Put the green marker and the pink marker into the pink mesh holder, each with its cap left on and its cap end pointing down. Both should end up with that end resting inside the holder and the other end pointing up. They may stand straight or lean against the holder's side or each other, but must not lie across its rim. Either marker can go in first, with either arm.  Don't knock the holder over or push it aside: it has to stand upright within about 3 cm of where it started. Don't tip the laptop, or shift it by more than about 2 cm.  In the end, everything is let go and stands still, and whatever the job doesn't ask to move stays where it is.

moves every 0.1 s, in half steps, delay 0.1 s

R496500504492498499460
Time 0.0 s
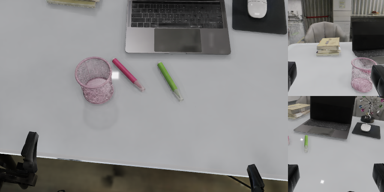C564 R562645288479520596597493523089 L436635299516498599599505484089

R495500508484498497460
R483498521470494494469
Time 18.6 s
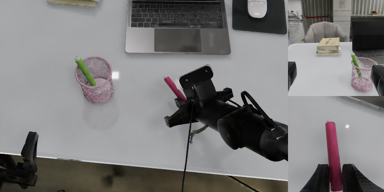C564 R522669332467574559589503546013 L436635299516498599599505484089

R502506500
R500506500
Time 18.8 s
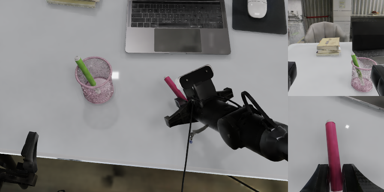C564 R522669332467574559589503546013 L436635299516498599599505484089

R500506500
hold
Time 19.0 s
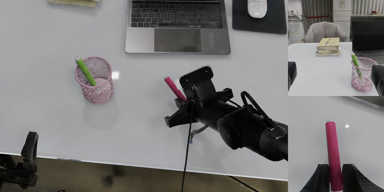C564 R522670332467574559589503546013 L436635299516498599599505484089

hold
hold
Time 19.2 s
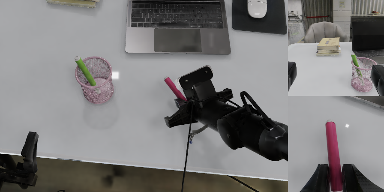C564 R522670332467574559589503546013 L436635299516498599599505484089

hold
R500510500
R500522500
R500538500
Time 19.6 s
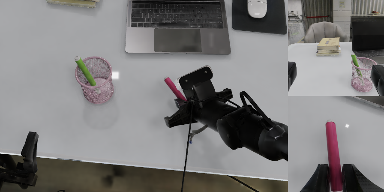C564 R522671332467574559589503546013 L436635299516498599599505484089

R500548498
R500544498
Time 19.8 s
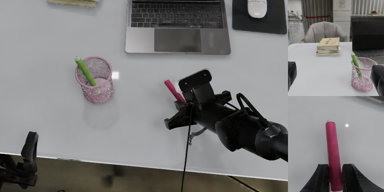C564 R522674332467574558589503546013 L436635299516498599599505484089

R500538500
R498524500
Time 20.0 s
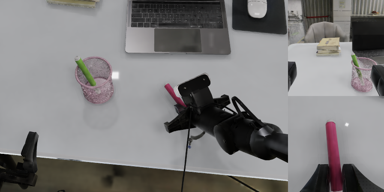C564 R522678332467574558589503546013 L436635299516498599599505484089

R498514500
R498506500
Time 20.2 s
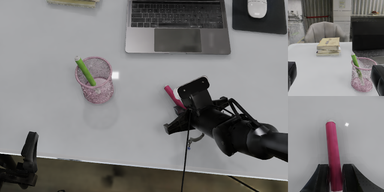C564 R522681332467574558589503546013 L436635299516498599599505484089

hold
hold
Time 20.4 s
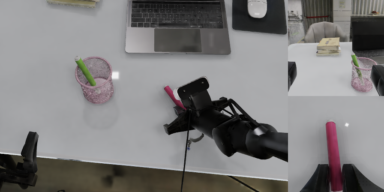C564 R522681332467574559589503546013 L436635299516498599599505484089

hold
hold
R500498498500500502530
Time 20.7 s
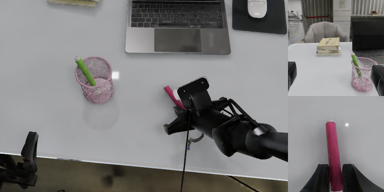C564 R522681332467574559589503546013 L436635299516498599599505484089

R500498498500500502530
R500498498500500500518
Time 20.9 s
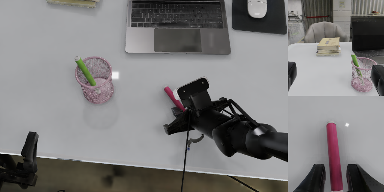C564 R522681332467574559589504546032 L436635299516498599599505484089

hold
hold
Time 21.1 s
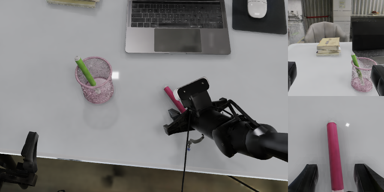C564 R522681332467574559589504546042 L436635299516498599599505484089

hold
hold
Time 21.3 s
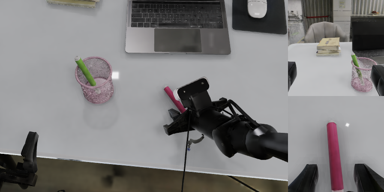C564 R522681332467574559589504546042 L436635299516498599599505484089

R502492498496498496500
R504486496494498494500
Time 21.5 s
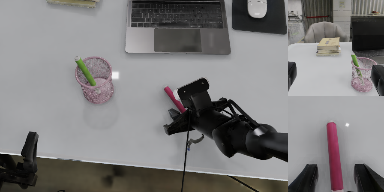C564 R522681332467574558589504546042 L436635299516498599599505484089

R514464493489496489500
R522444493487496485500
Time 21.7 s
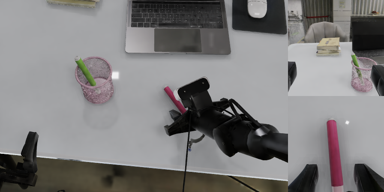C564 R523680331468576556589503546042 L436635299516498599599505484089

R514436497483492483500
R502440500481488481500
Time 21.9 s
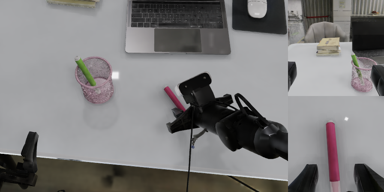C564 R524675330470579554588501547042 L436635299516498599599505484089

R488460503479486481500
R482478503477486482500
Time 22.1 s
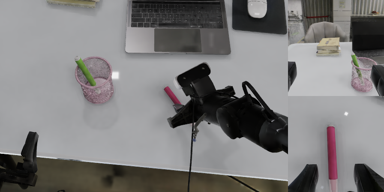C564 R524670331472583549587499550042 L436635299516498599599505484089

R486492499481490483500
R492506495483492485500
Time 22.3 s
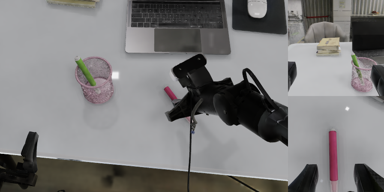C564 R523667332474586544585499552042 L436635299516498599599505484089

R497512492487494489500
R500512494491496493500
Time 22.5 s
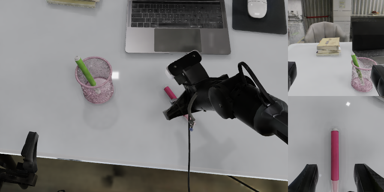C564 R522667332476588541584498554042 L436635299516498599599505484089

R500508494494498494500
R500506494496498496500
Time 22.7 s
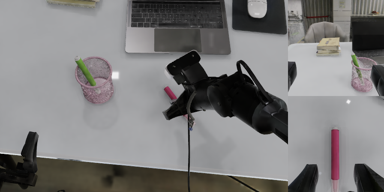C564 R522668332476588540584498554042 L436635299516498599599505484089

R500506494496498496500
R500506494496498496500
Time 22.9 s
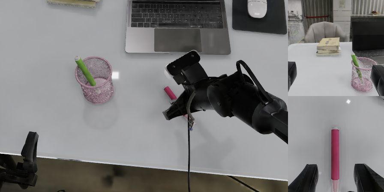C564 R522668332476589540584498554042 L436635299516498599599505484089

R500506496
R500504498
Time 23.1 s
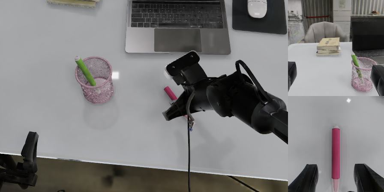C564 R522668331477589539584498555042 L436635299516498599599505484089

hold
hold
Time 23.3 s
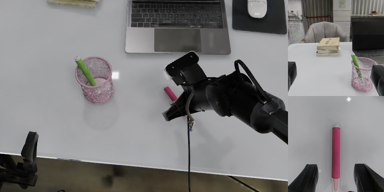C564 R522668331477589538583498555042 L436635299516498599599505484089

hold
R493508511494500496492
